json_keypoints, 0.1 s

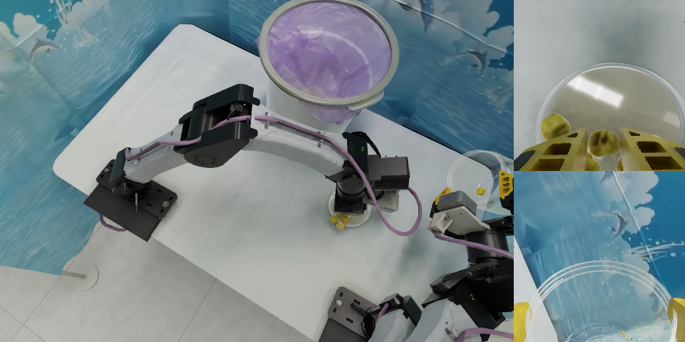R 271 -318 226, 93 37 -4, 19 -38 91, 93. L 224 -161 20, 13 -24 -96, -95 -32 -5, 21. Camera -99 -69 758, 35 18 -92, 49 -87 1
{"right": {"points": [159.3, -362.8, 230.6, 259.7, -296.6, 174.5, 281.4, -339.5, 276.9]}, "left": {"points": [208.6, -132.3, 135.4, 204.3, -167.9, 19.0, 243.6, -154.8, 20.9]}}

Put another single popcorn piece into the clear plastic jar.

{"right": {"points": [159.3, -362.8, 230.5, 260.5, -298.1, 177.9, 280.7, -338.0, 273.6]}, "left": {"points": [204.6, -120.1, 176.5, 204.0, -165.6, 63.9, 239.7, -153.6, 65.1]}}
